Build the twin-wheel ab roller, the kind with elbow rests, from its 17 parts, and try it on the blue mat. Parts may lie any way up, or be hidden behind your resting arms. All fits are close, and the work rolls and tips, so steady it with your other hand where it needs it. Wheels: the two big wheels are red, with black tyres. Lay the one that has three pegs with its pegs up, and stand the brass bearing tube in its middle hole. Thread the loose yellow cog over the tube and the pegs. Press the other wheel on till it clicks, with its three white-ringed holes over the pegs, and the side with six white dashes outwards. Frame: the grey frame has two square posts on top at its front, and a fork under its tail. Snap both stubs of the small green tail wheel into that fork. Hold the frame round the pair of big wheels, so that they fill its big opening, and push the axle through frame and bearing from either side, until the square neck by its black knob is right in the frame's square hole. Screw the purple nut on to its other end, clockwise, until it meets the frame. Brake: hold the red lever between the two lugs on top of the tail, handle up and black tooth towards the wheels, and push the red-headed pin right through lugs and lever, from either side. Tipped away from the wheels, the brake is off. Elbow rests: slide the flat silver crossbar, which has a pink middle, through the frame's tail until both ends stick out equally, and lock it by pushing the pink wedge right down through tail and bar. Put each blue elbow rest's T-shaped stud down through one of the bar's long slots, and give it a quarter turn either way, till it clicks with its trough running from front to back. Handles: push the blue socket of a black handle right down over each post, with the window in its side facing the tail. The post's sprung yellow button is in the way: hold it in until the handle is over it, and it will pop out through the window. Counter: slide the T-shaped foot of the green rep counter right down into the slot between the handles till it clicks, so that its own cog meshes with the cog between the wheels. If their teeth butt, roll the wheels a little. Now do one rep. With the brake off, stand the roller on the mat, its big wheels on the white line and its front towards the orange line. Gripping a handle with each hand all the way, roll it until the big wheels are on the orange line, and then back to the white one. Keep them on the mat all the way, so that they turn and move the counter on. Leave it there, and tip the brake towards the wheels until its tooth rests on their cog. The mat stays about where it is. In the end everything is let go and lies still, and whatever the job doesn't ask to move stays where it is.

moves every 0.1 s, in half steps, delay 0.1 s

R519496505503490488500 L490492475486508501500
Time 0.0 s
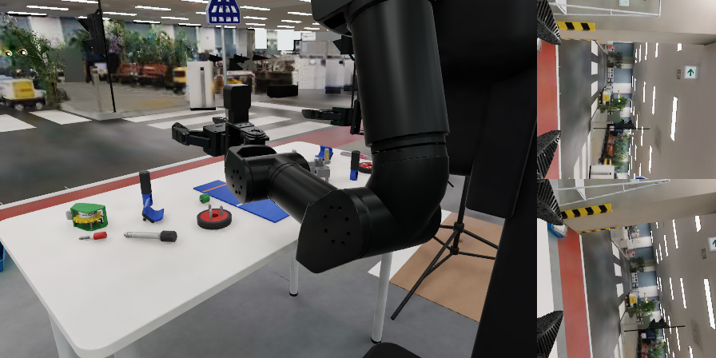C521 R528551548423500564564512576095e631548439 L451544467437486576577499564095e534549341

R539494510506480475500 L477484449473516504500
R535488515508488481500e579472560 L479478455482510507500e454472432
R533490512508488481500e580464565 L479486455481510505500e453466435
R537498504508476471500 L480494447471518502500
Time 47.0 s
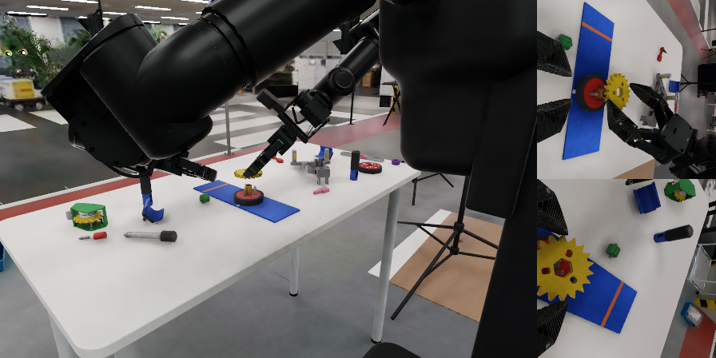C521 R483586484432572513519501598078e586491516 L465578457550551570582498443029e472517340

R503520488503502500490
R501518492
R501520489502502499490
R499516493
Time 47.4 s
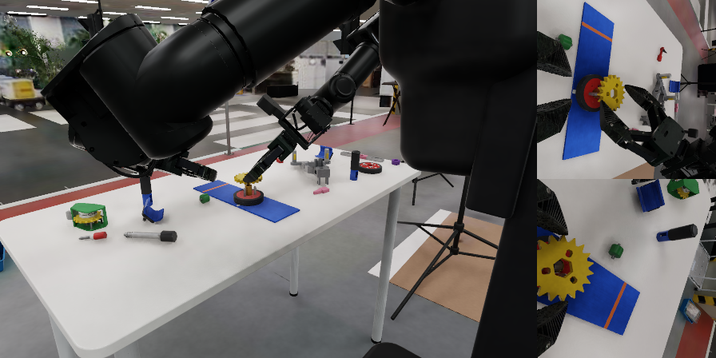C521 R483589482432571516521499598078e584494515 L465578457550551570582498443029e472517340

R501510492
R502506496
R502504499
R500504497
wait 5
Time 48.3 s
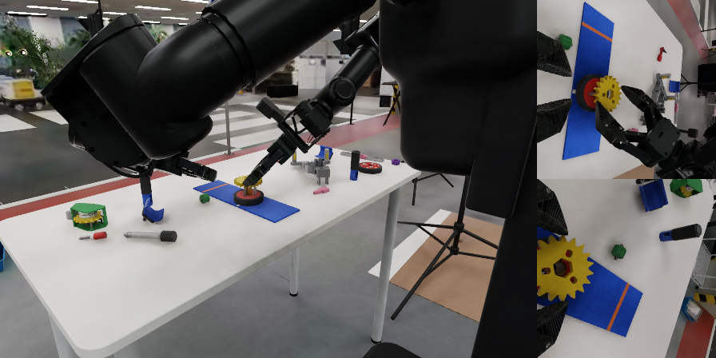C521 R483591482432572516522498598078e583495514 L465578457550551570582498443029e472517340

R500504500
R501508502
R503508500
R502508499
R499508498
R499508498
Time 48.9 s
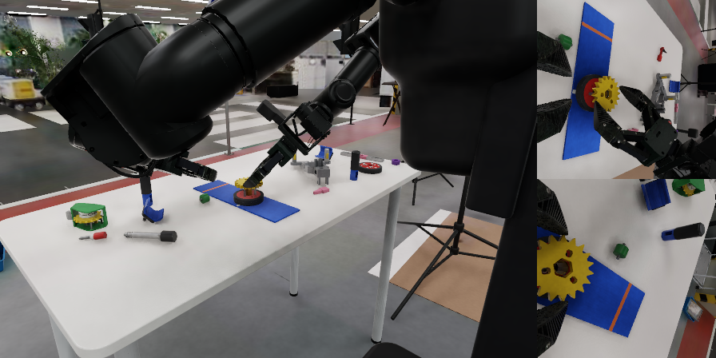C521 R483593482432572516522498598078e583496514 L465578457550551570582498443029e472517340

R500508500
R500508500
R500506500
hold
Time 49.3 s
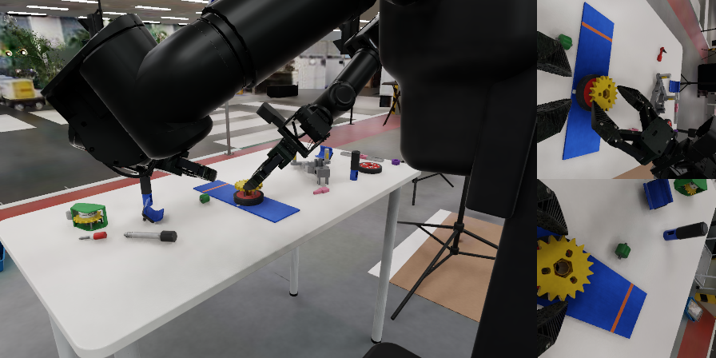C521 R483594482432572516522499598078e583497513 L465578457550551570582498443029e472517340

hold
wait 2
R500508500
R500514500
R503516500
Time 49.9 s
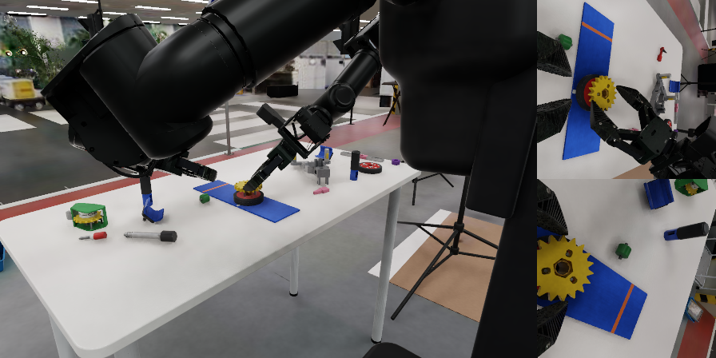C521 R483595482432572516522499598078e583498513 L465578457550551570582498443029e472517340

R502516499
R500516500
R500516500
R501510502
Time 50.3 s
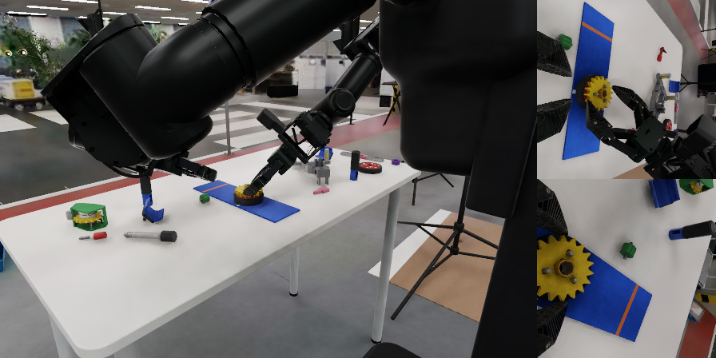C521 R483598482432572516522499598078e582499512 L465578457550551570582498443029e472517340

R500506500
R500502500
hold
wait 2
R503500500500500500514
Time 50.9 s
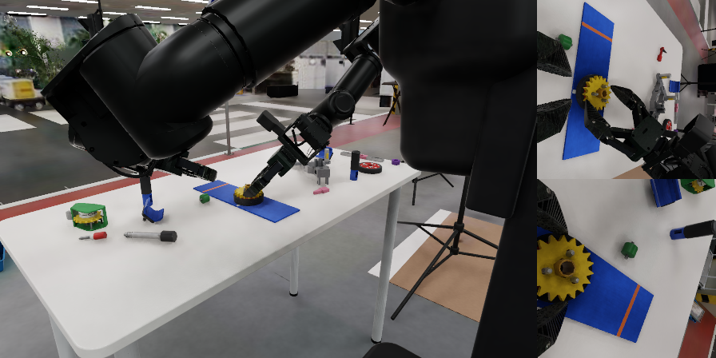C521 R483599482432572516522499598078e582500512 L465578457550551570582498443029e472517340

R500498500500500500509
R500498500500500500507
hold
R532466495500498497500
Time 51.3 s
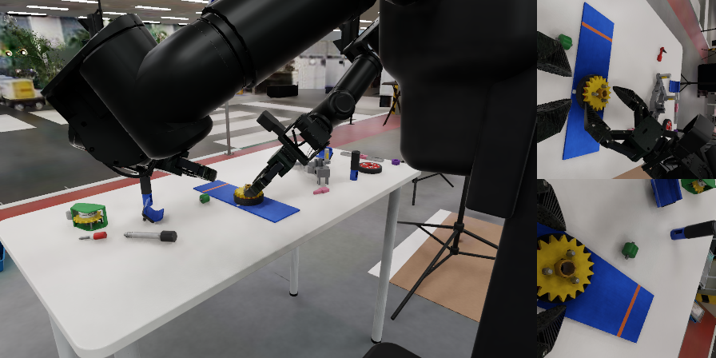C521 R483599482432572516522498598086e583499513 L465578457550551570582498443029e472517340

R564434487501496494500
R575416504503490490509
R577418520502486486509
R564432541503488488508
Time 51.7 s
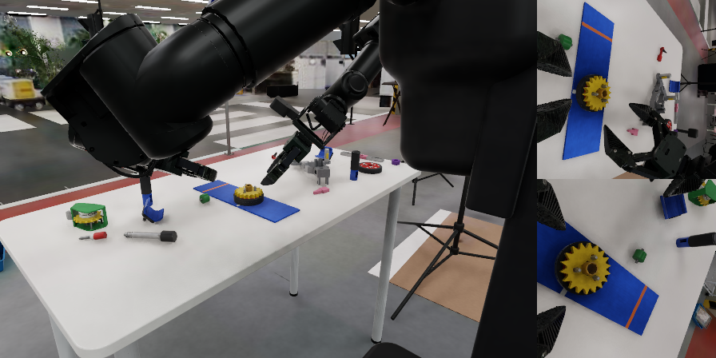C521 R496589480437576513516497599089e591490517 L465578457550551570582498443029e472517340

R553450547503490490500
R551462549503492490500
R529474533502496496500
R529482533502496496500
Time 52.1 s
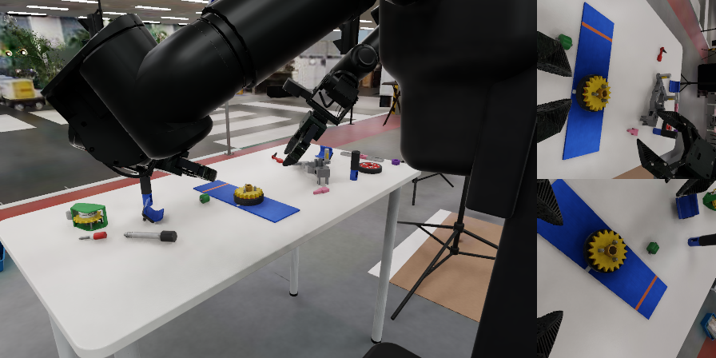C521 R507580488442581509508495600095e603478521 L465578457550551570582498443029e472517340

R547488537503492490500
R555484553504492489500
R530486535502494496500
R530488535502496496500
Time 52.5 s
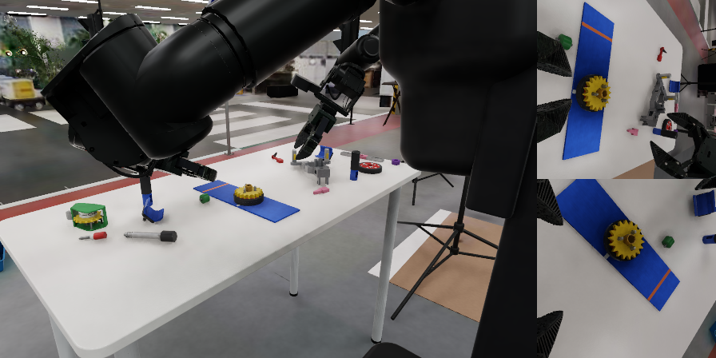C521 R516579495447584507502493600095e612473521 L465578457550551570582498443029e472517340

R547492539503492490500
R554488552503492490500
R530490535502496496500
R533492535502496493500
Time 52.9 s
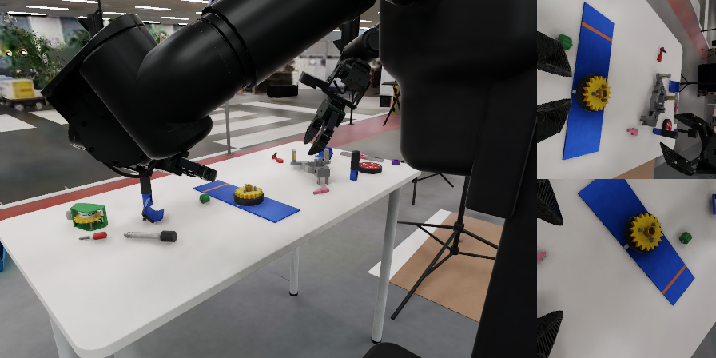C521 R525578502452588504496493600095e620469521 L465578457550551570582498443029e472517340

R547494539503492490500
R552492556503492490500
R531494536501496494500
R531494536503496495500
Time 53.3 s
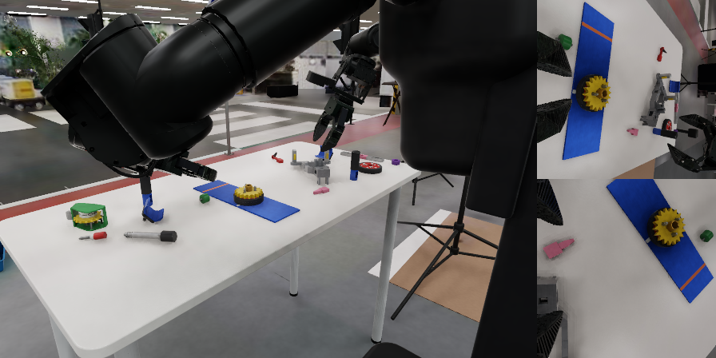C521 R534577508458591502489492599095e626468519 L465578457550551570582498443029e472517340

R547496539504492492500
R555494550503492490500
R532494533501496494500
R530494535502496496500
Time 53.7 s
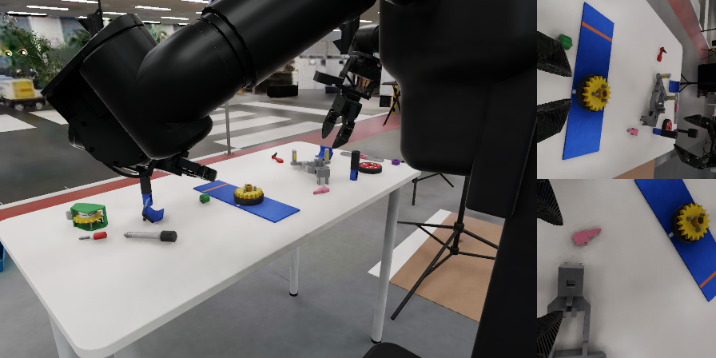C521 R543577516463593501483492598095e633467517 L465578457550551570582498443029e472517340

R545498541501492492500
R557498549501494489500
R532496533503496495500
R531496532502496496500
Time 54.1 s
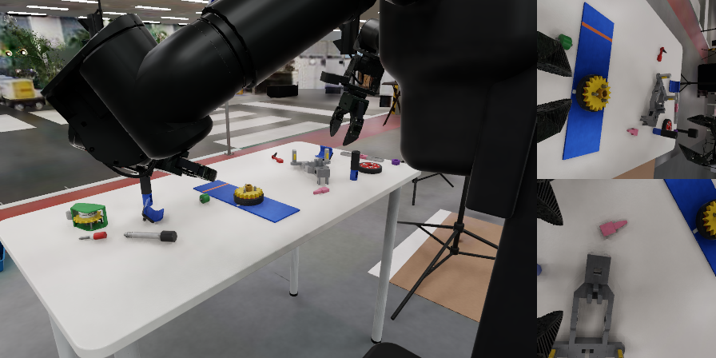C521 R552577523470595500477492597095e638468516 L465578457550551570582498443029e472517340

R546500538501492492500
R557500549501492489500
R534498529501496494500
R532500531502496496500
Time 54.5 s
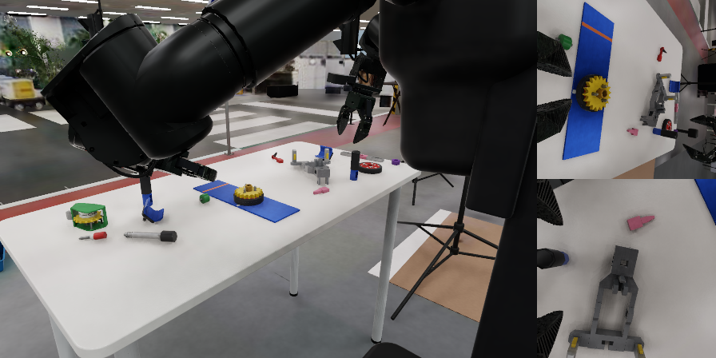C521 R561578530476597499471493595095e643469514 L465578457550551570582498443029e472517340

R544504539503492490500
R555506546501492489500
R531500529501496494500
R532506528502498496500
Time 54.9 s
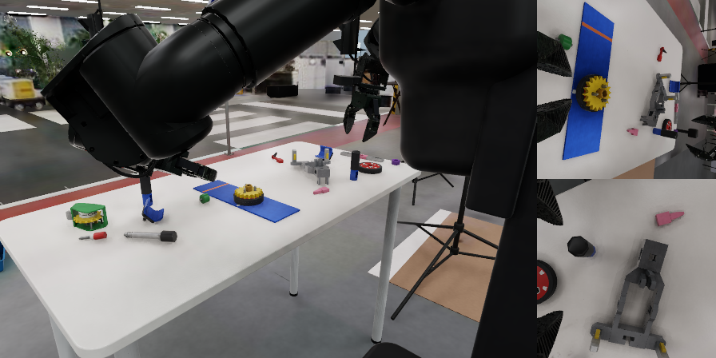C521 R570579538482598499465494593095e646471512 L465578457550551570582498443029e472517340

R544508539502492493500
R556514545501492489500
R532508528501496494500
R528520526501494494500
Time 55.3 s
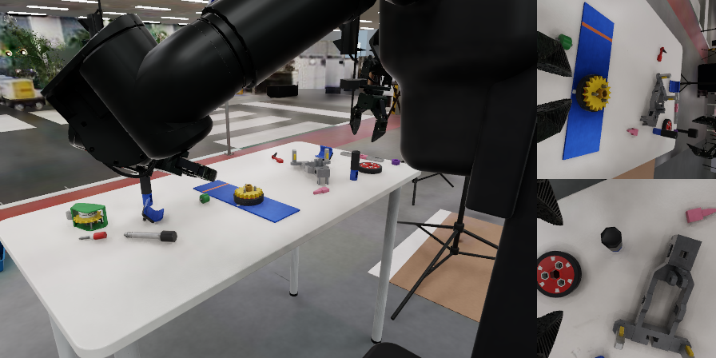C521 R579581545488599500460496591095e649473511 L465578457550551570582498443029e472517340

R535534531501492492500
R547542534501492489500
R531528523501494492500
R517528512502496493500
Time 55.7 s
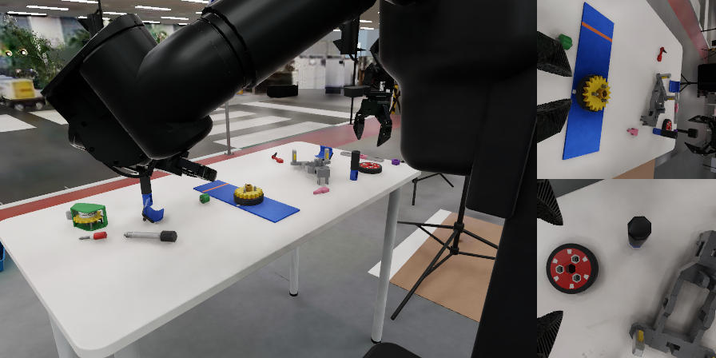C521 R586587550493600500455497589095e646472512 L465578457550551570582498443029e472517340

R506532508501494494500
R505532503501494494500
R507524505
R501518502500498497500
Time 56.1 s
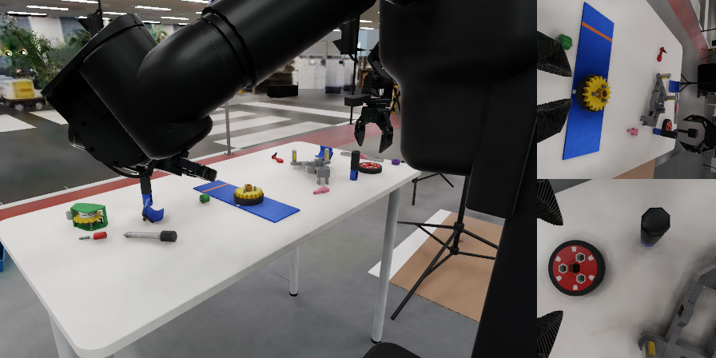C521 R588593552497600501452498588095e641471515 L465578457550551570582498443029e472517340

R501516504
R498514504500496497500
R501514502
R498512504
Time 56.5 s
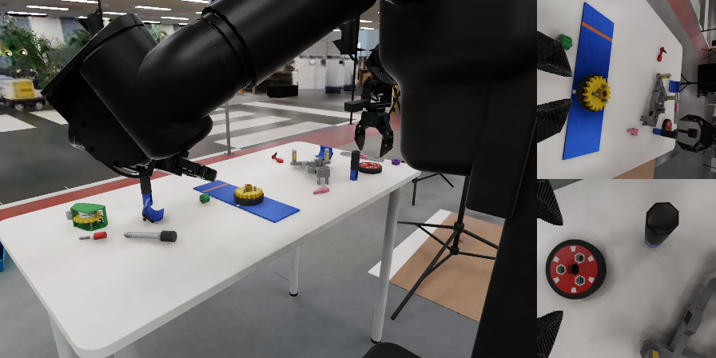C521 R589596552499600500451499587095e638471516 L465578457550551570582498443029e472517340

R500510503502498499500
R498506504
R496500501
R496498501
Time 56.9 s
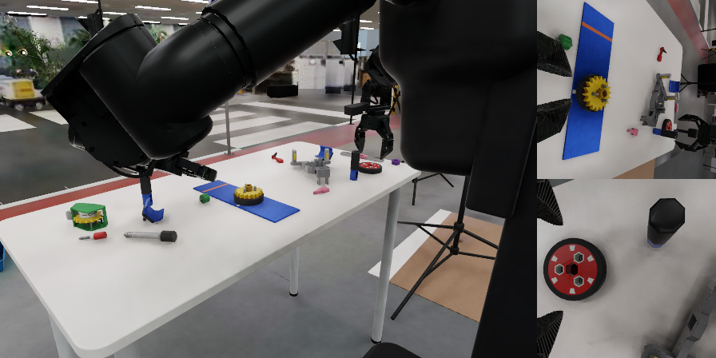C521 R589598552501600501450500587095e636471517 L465578457550551570582498443029e472517340

R496498501
R496498501
R496498501
R496498501
R496498501
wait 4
R499516498
R499528498
R506532498
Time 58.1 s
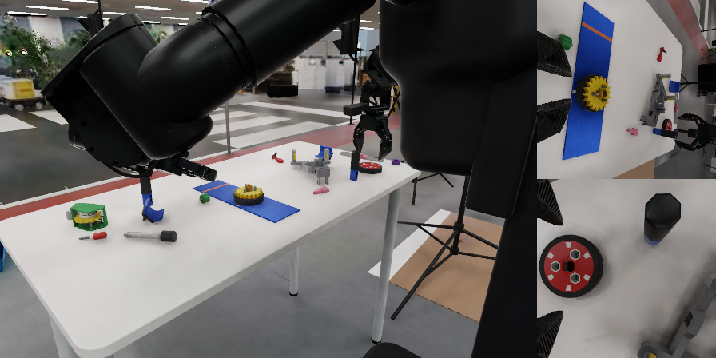C521 R588600553499600501450498586095e635472517 L465578457550551570582498443029e472517340

R506522501
R504518499
R503516500
R504518499
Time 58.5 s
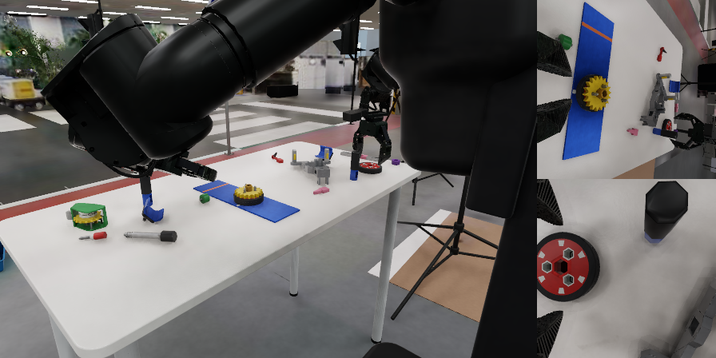C521 R588604552500600501450499586095e632473518 L465578457550551570582498443029e472517340

R504518502
R504518499
R504516499
R504512499
